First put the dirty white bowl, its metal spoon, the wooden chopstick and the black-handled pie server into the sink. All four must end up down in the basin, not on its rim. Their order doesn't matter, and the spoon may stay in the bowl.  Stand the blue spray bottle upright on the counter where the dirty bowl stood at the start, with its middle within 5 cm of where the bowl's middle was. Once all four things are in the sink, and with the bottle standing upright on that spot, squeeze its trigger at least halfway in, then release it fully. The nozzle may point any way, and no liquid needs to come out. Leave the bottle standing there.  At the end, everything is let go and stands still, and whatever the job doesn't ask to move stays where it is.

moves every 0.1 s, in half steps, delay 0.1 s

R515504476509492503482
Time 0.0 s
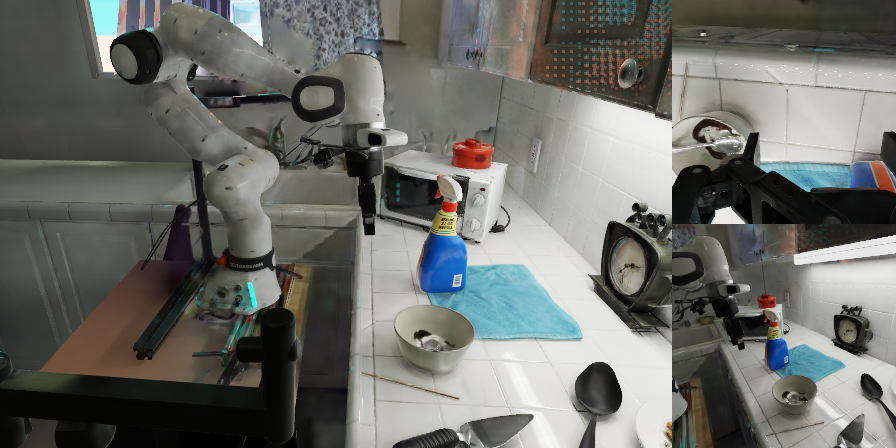C523 R516592451507598480502520598088e401503503

R531508452517486508482
R541508438523482509485
R556510425526480511495
R567514419526478511500
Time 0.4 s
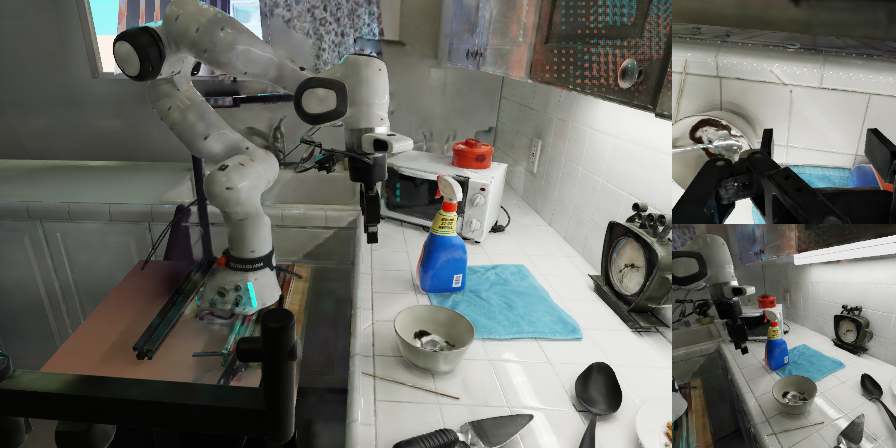C523 R517593446505599487496513599070e406501500

R572516415528476513500
R559512433521482510500
R558512431521482510500
R558512431521482510500
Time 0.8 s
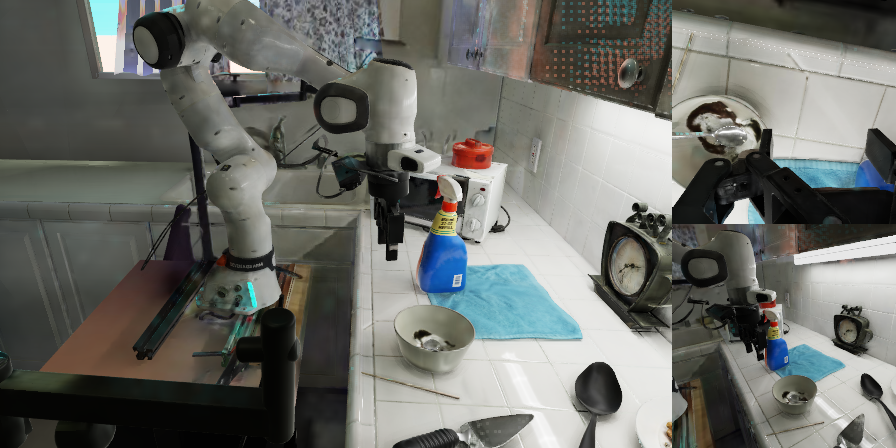C523 R526596434502600501486500599071e425494490

R561512425525480510500
R550508434520484509500
R552512430519482507500
R556514428520482506500
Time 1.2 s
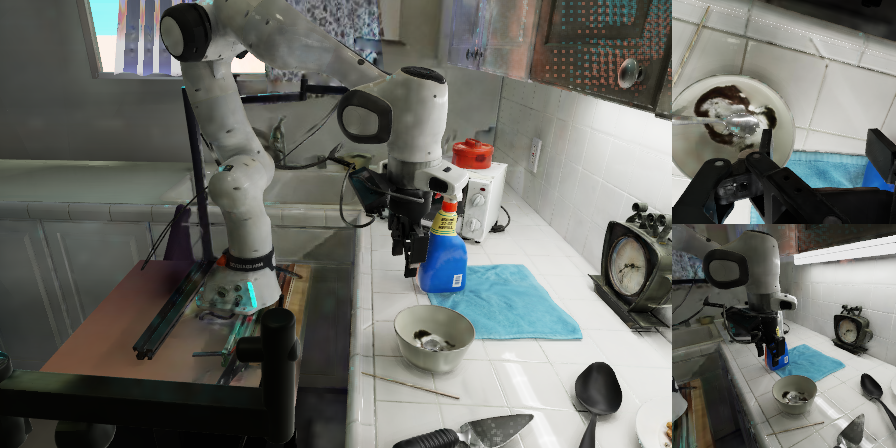C523 R531598426499599510479490597071e440492485

R560516423524480504500
R551514431518484502500
R553520427519482500500
R554522425521478496500
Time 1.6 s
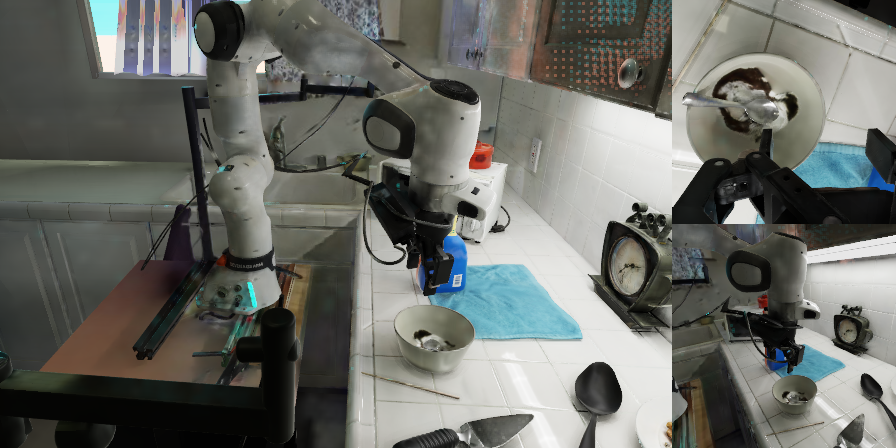C523 R538601417498598520472480594071e458494481

R555524416523476492500
R543520430518482495500
R541524428519480492500
R541522435518478488500
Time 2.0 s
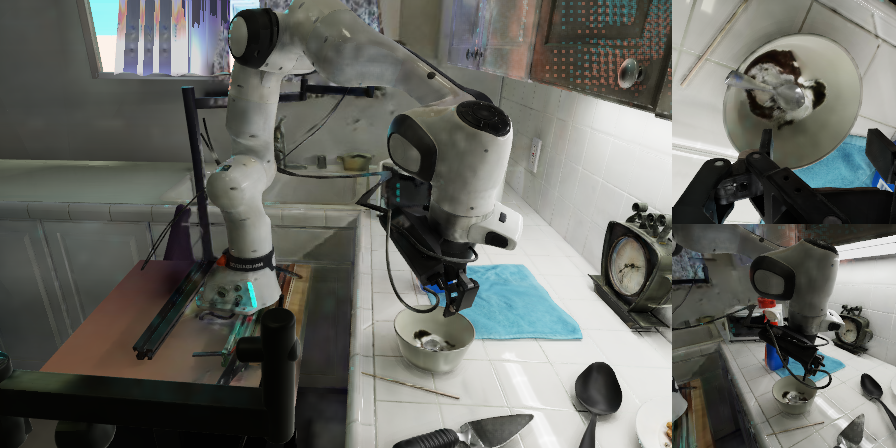C523 R544605408500595530463472589071e474499476

R541520438519478485500
R535516447516482487500
R531514456514482489500
R529512464514484489500
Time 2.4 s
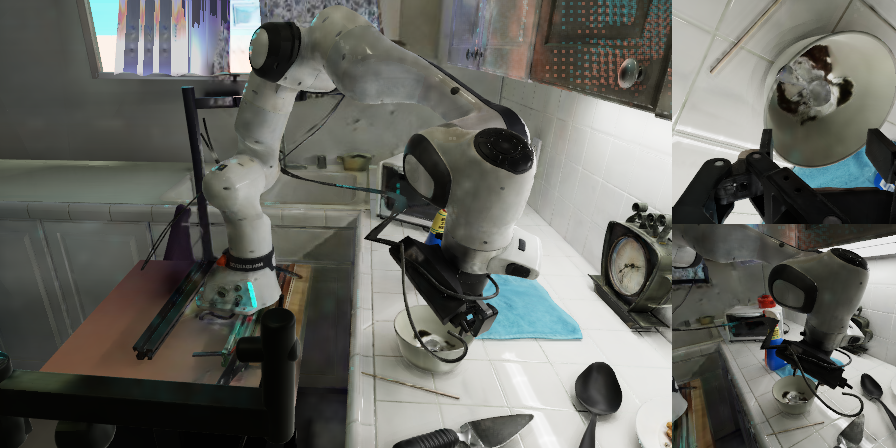C523 R548608400502593538454468583071e484507469

R528508470512486490500
R523506473510488489500
R520504475510490489500
R519502478510490489500
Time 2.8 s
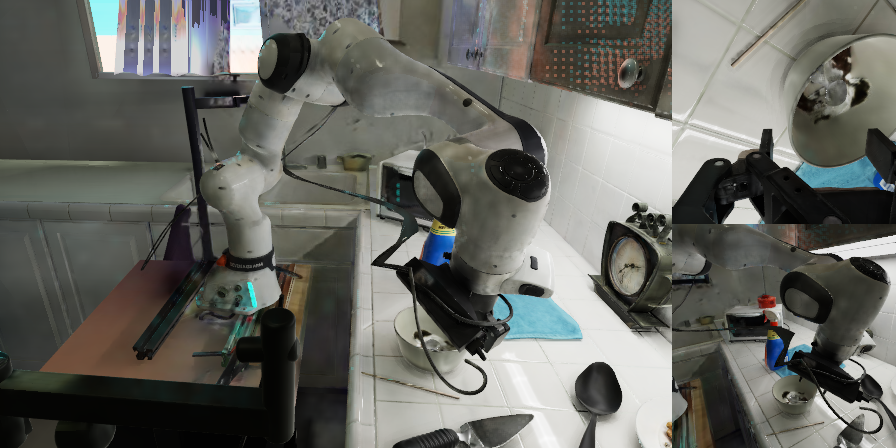C523 R550611396504591542448466579071e488512464

R517500479508490490500
R517500479508490490500
R515498486507492493500
R513496491506494494500
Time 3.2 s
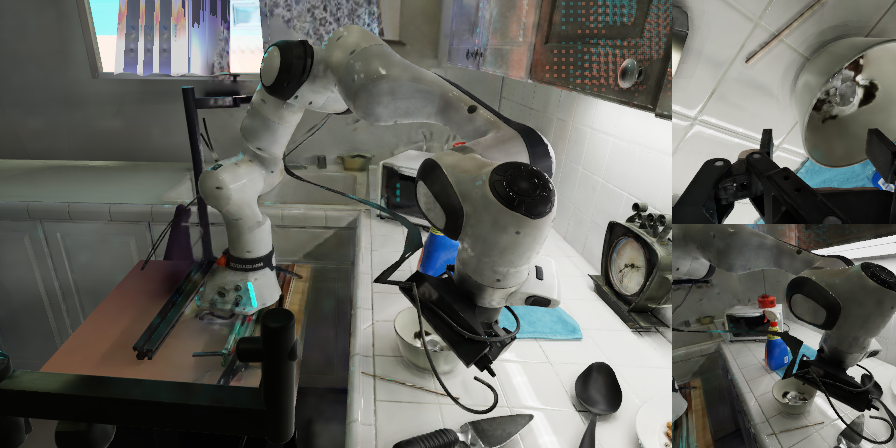C523 R551612393506589545444466576071e490515461

R511496495504496495500
R511494498504496495500
R511492498504498495500
R509492499505498497500
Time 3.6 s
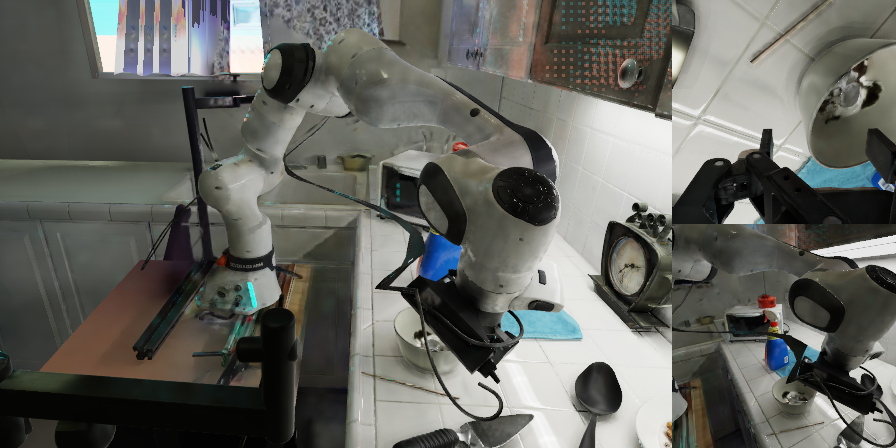C523 R552613393506589546443466575071e490516460

R507494496
R505496497
hold
hold
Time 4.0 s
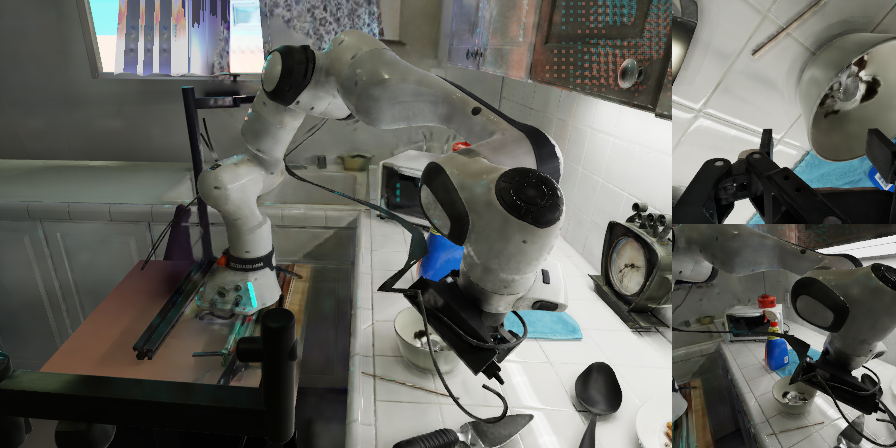C523 R553612392507588547442465574071e490517459

hold
hold
hold
hold
R501524516500500500480
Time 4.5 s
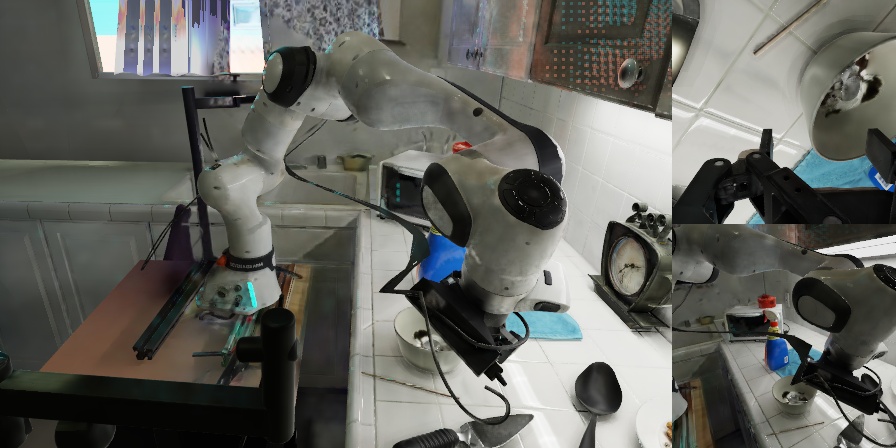C523 R553612392506588547442465574071e491517458

R505550533499500498480
R503552531499500498482
R503560534497500499493
R502560532
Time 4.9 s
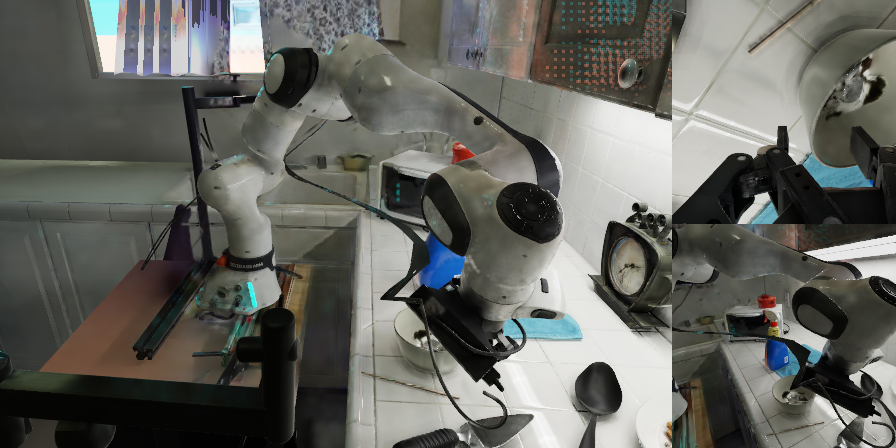C523 R553616396506587549442463573050e491517459

R502548525
R500538519494502499500
R499522510493502497460
R499514506493502497460
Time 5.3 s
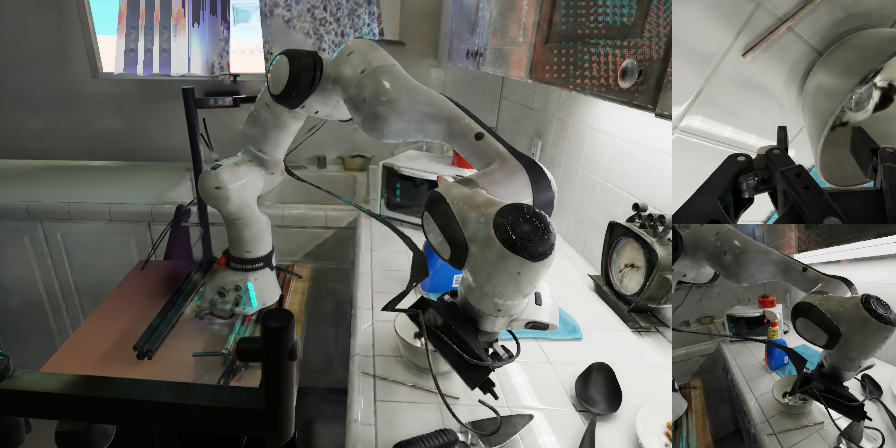C523 R554623399505587549442463572048e492518460

R499508503495502496460
R499506506496502498463
R498504504496502498473
R498504504496502498483
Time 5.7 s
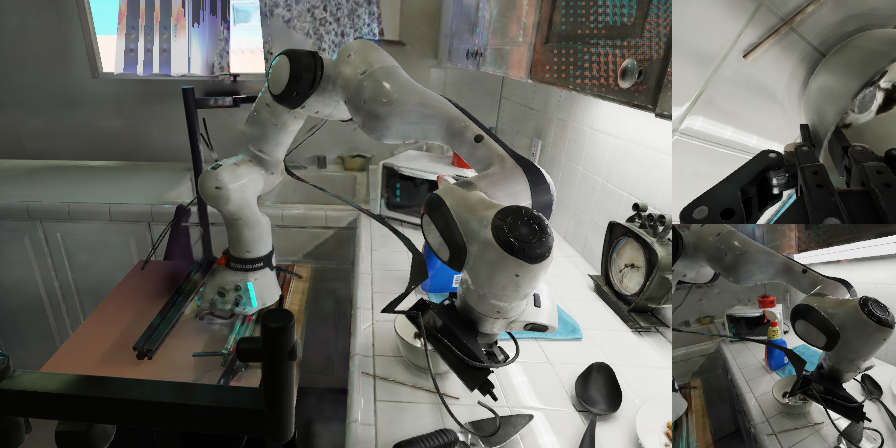C523 R554624399506587548442463573013e493518460

R499502506496500498492
R497500507496500498495
R497500507497500499495
R496500505500500500495
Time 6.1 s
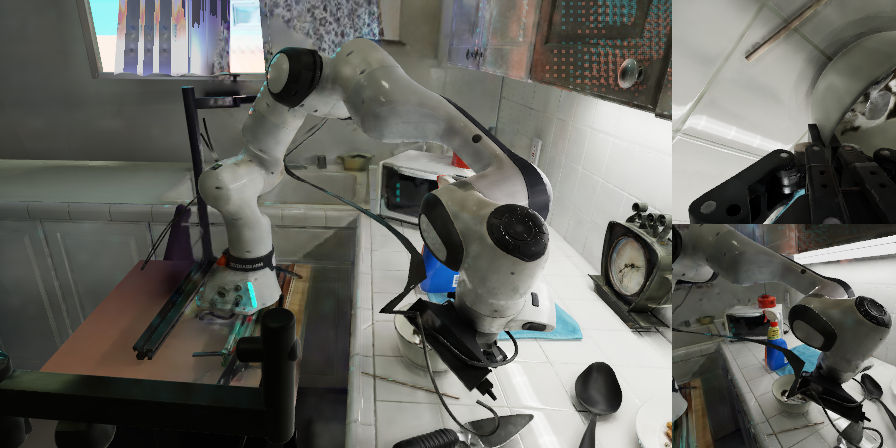C523 R554624399507588547442466574006e492517461

R497500502
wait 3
R496470498
R496440498
R497410499
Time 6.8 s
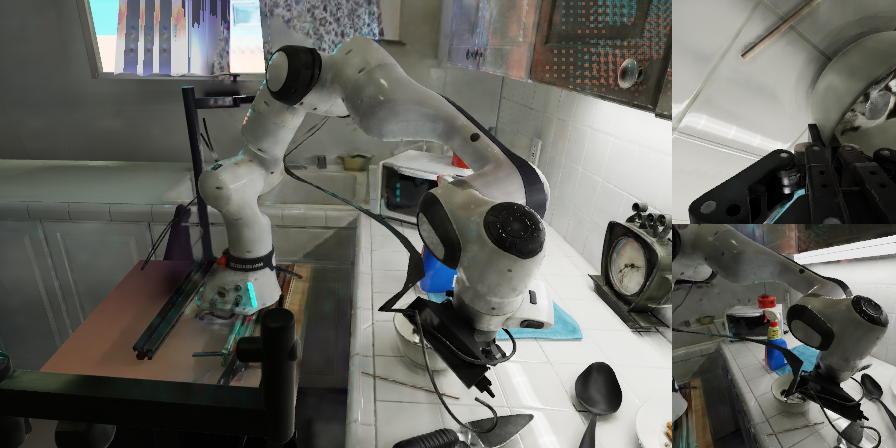C523 R554624400507588547442466574006e491516461

R498388501
R498408501
R496438500499500506495
R496468500500502507495
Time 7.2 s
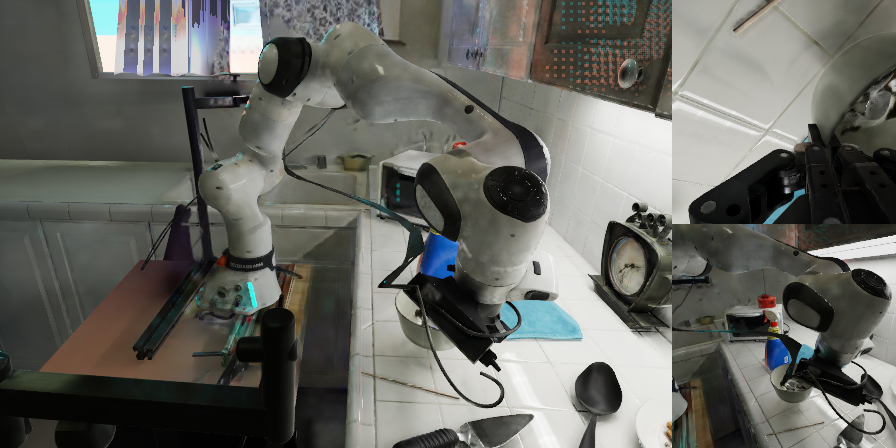C523 R555612400510588547440468573006e488512463

R494486502501502509495
R494490502501502509495
R494490502501502509495
R497490499500502507495
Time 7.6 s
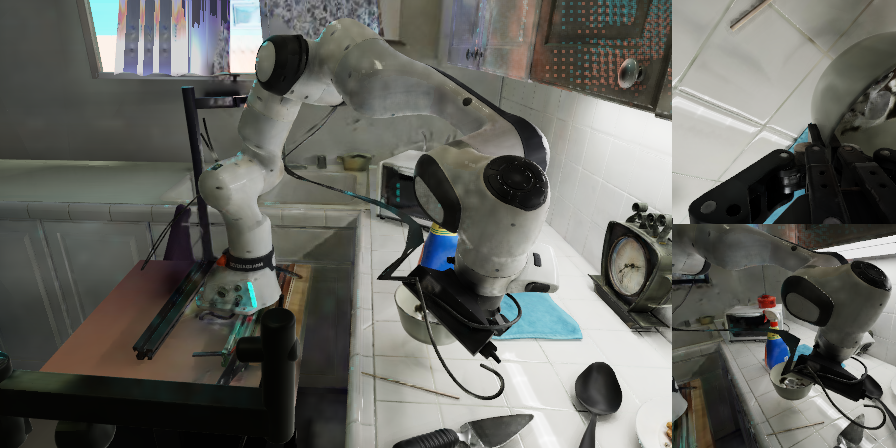C523 R554610400509588547441467574006e487511463

R502490499
R503492498
R503496498
hold
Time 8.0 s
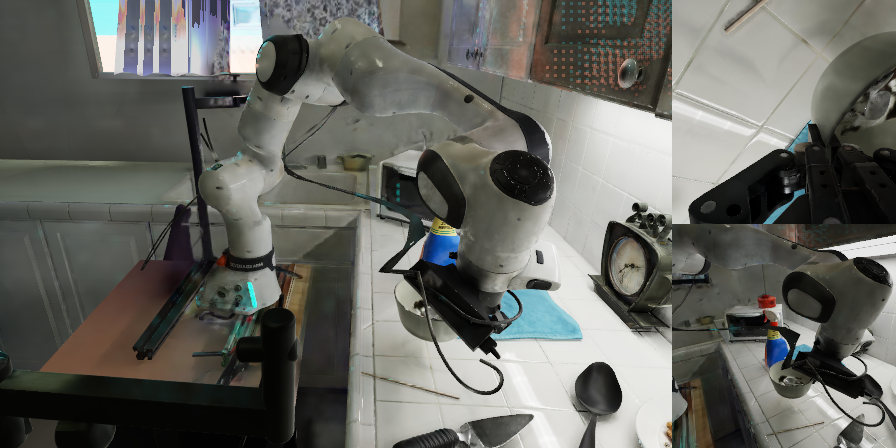C523 R554609400507588546442466574006e487512463

hold
hold
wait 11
R492504505493510507495
R483510514486520516495
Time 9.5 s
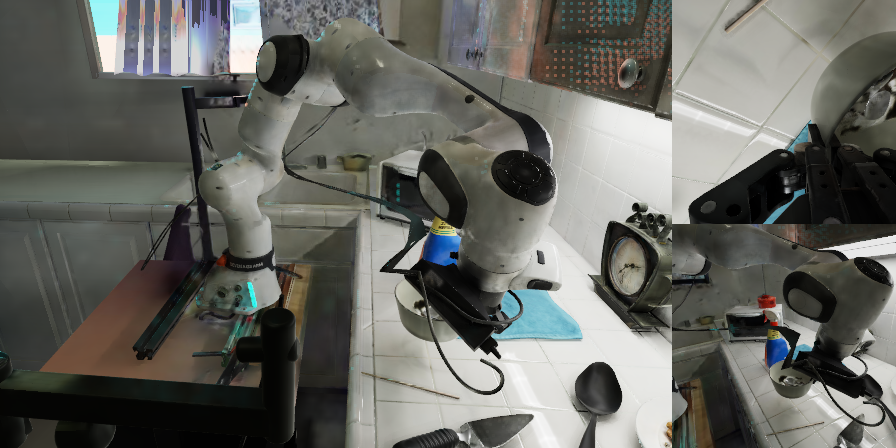C523 R554609400506588546443465574006e487511464

R472512527478532521495
R466510543472538523495
R450500566471542518495
R436492582472544516495
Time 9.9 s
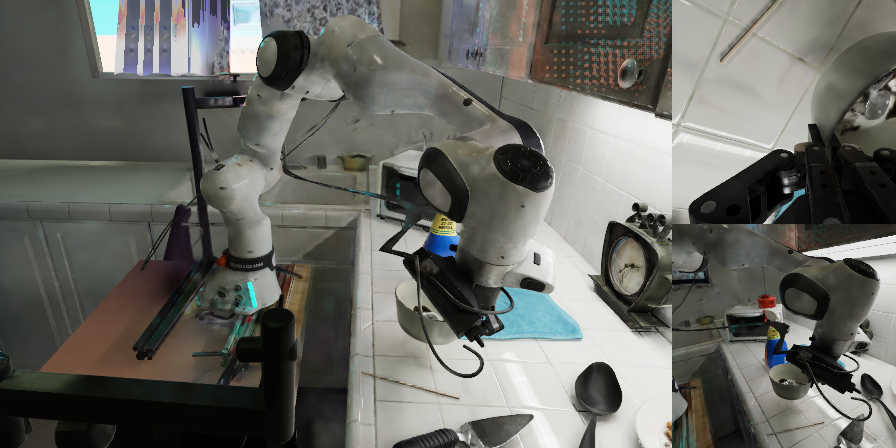C523 R552612401501593536458467585006e486508468

R442490573481534508495
R438486581486528500495
R433488584488526496495
R425490589486526497495
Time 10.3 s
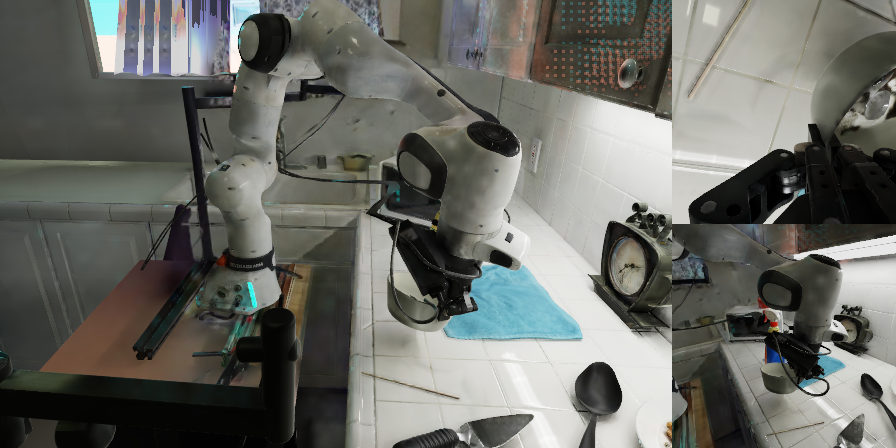C523 R545611408498597525475475594006e475500476

R440490580490520495495
R443490589493516493495
R446492592493514490495
R442494602493512490495
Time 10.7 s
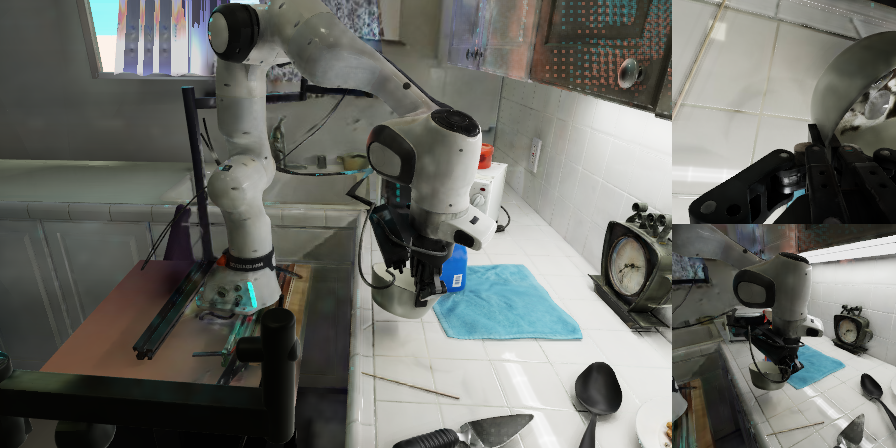C523 R537610417498598520485480597006e460494481

R453494590496508491495
R458494597497506488495
R460496600499504487495
R457500607499502487495
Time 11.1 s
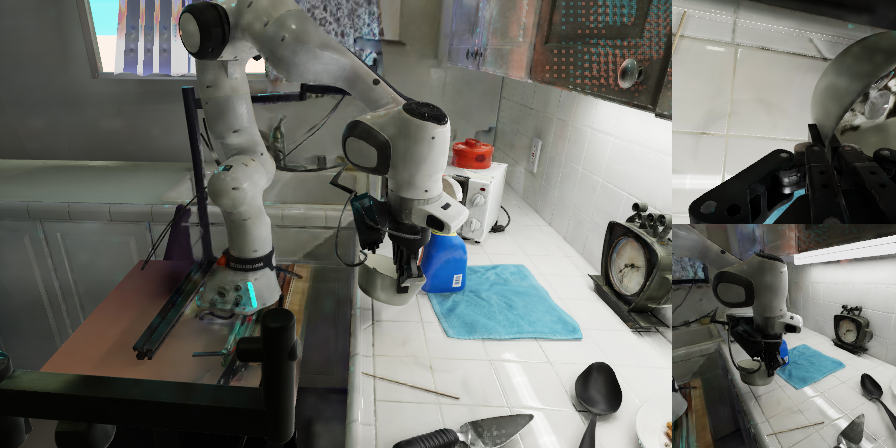C523 R530609428500598518489482598006e446492484

R463500591500502488495
R467500593499500487495
R469502596500498486495
R469504606500498486495
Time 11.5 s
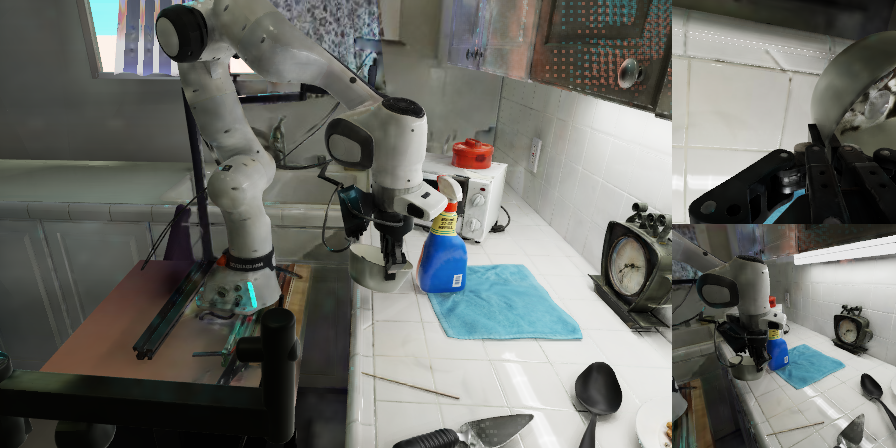C523 R525609441502598518488483598006e432492487

R474504588500498488495
R478504591501496487495
R481504596503494486495
R485506605503494486495
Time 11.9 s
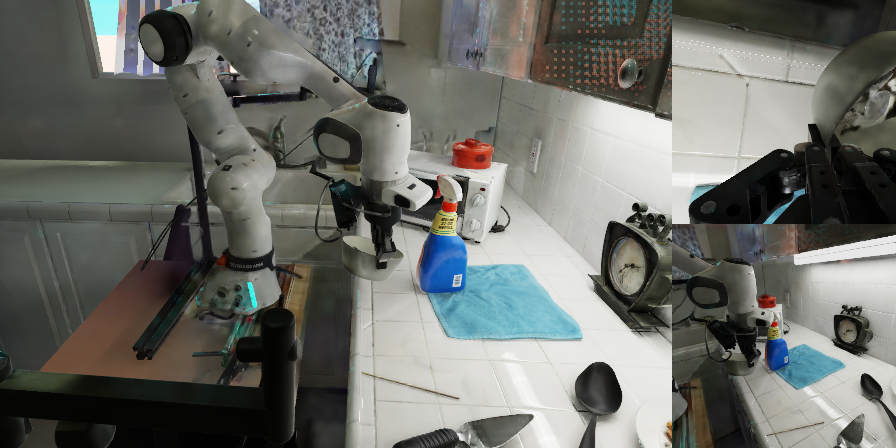C523 R523609451504598518486482597006e424494490

R488506591504496488495
R495506599506494487495
R499506605508494487495
R502508618511492488495
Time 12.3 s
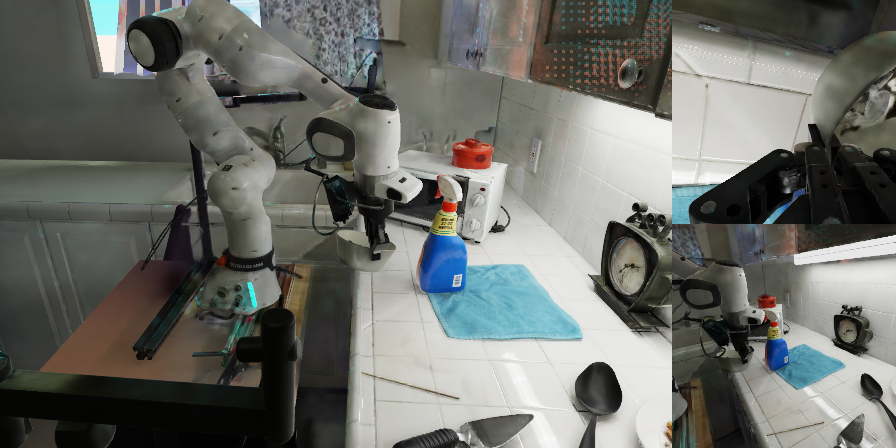C523 R521609464505598519481482597006e416496492

R503508600511494488495
R504508602512494490495
R504508605513492491495
R504508617516490492495
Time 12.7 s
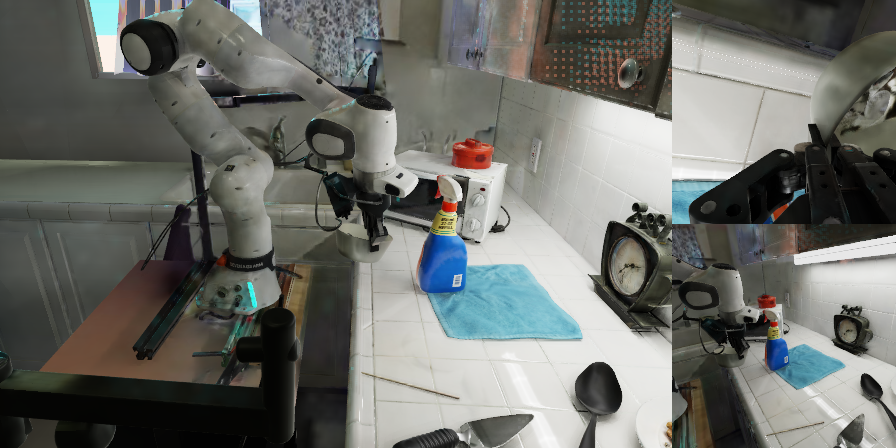C523 R521610475506597523477479595006e412497491

R502506599513492491495
R500506600512492492495
R500506603513492494495
R500506614514492496495
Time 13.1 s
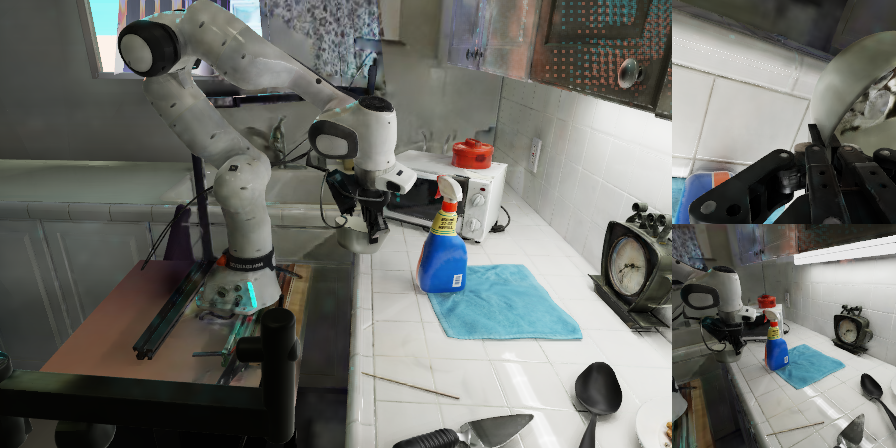C523 R522611489504596528471475592006e411498489

R498506597513494494495
R497508598512494497495
R493508600512492497495
R494508611513492499495
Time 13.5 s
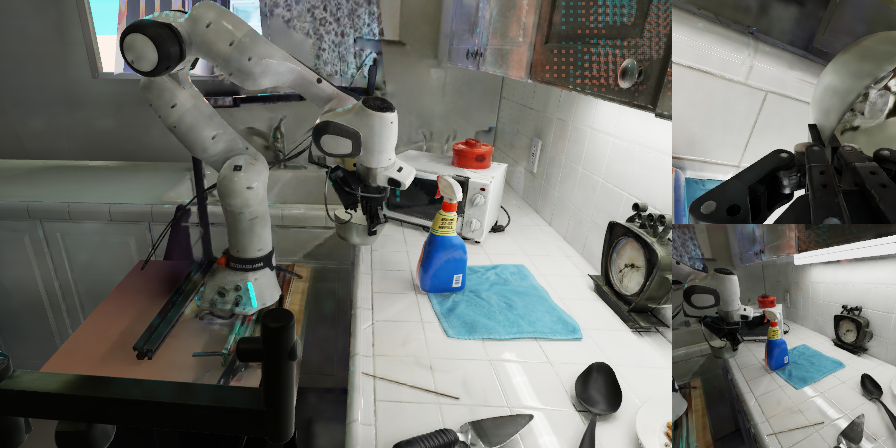C523 R522611501502595532466471589006e412498486

R493508593511494498495
R492510594509494499495
R490512595510494501495
R489514605510494501495
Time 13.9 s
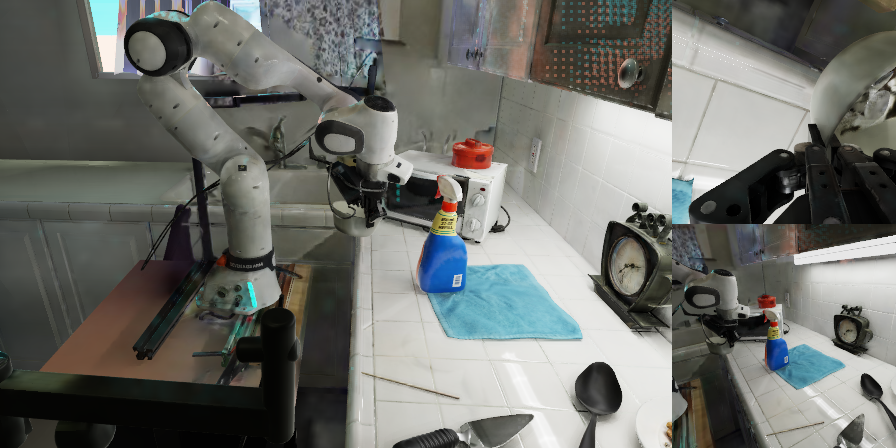C523 R521611512500594535462468587006e413498484

R490514588508496502495
R488514589507496503495
R488514591505496504495
R484512601505494504495
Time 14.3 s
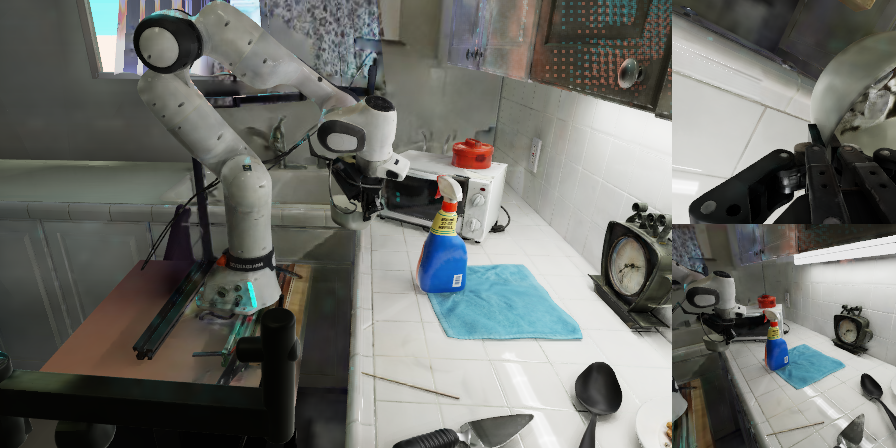C523 R520611525497593537459465584006e416497482

R489510583505496504495
R489508586502498503495e533488510
R488506589500500504495e534488516
R485506598499500503495
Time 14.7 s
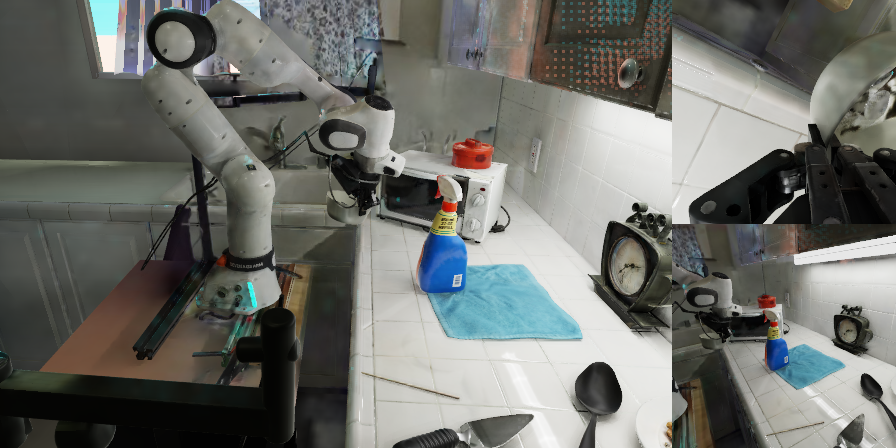C523 R517612537493593537456464582006e420496482

R487506582
R487506582498502504495
R486504585497504502495
R484502596494504502495
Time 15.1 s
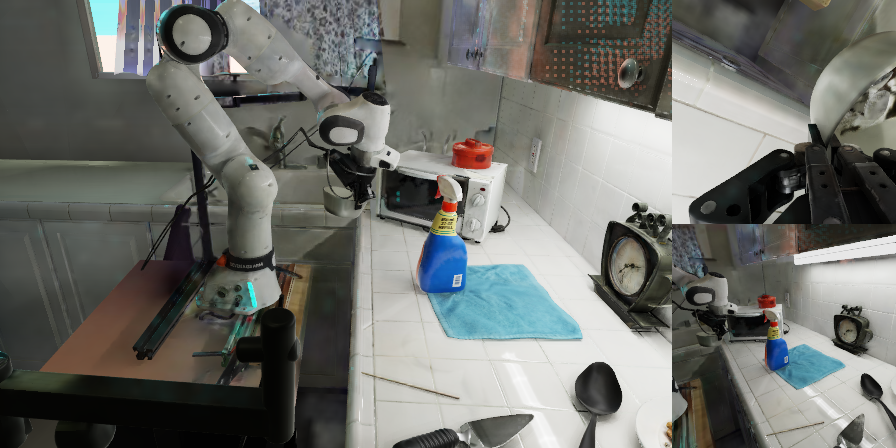C523 R515612549491594534455466583006e423494485

R487504582497504502495
R488502584494508499495
R493498585491514497495
R493494595490516495495
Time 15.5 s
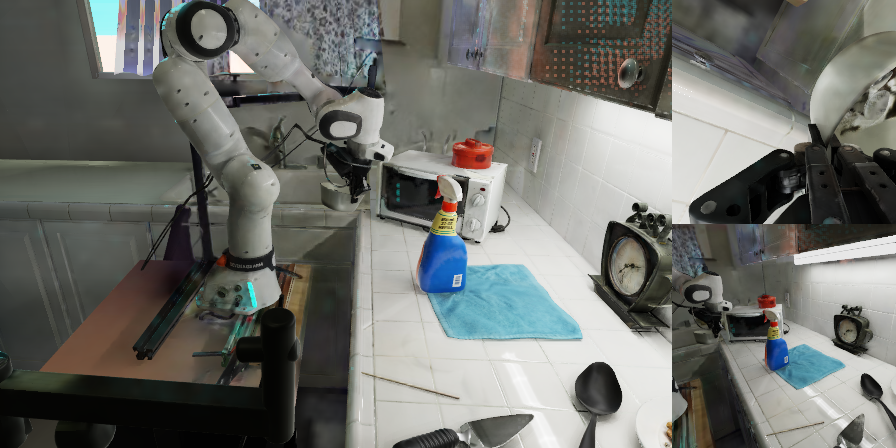C523 R513611561492595530456470585006e427493488

R493496578490512495495
R503494579489518486495
R515492578485526477495
R514496558489522479495
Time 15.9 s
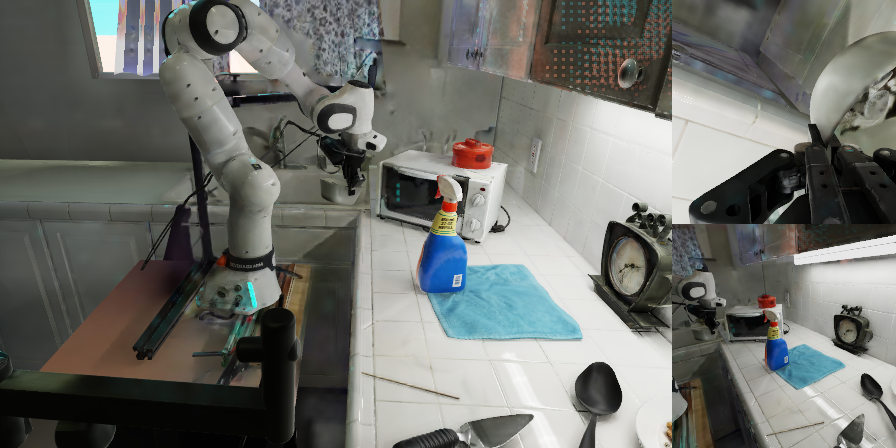C523 R512609573498597524461477589006e428493493

R522500552494522473495
R535502546499524465495
R549506557503524460495
R551512567507520460495
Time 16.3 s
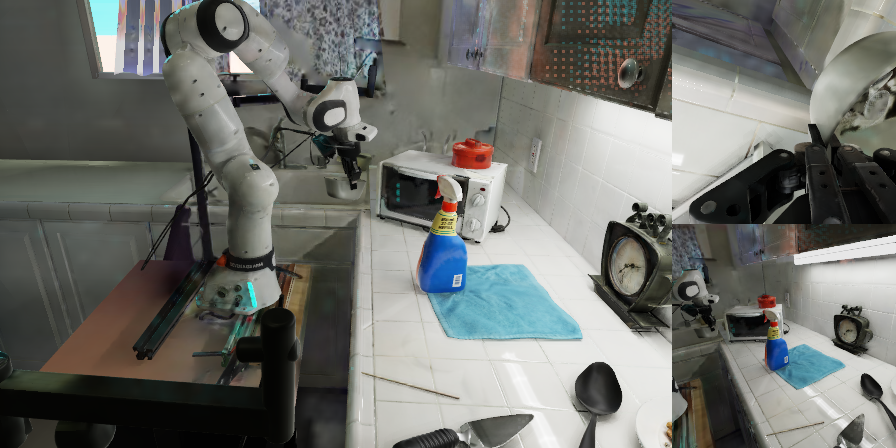C523 R515608583516597519468487594006e428493498

R545514562510516467495
R545514566510512479495
R550510573510508489495
R554504584508506495495
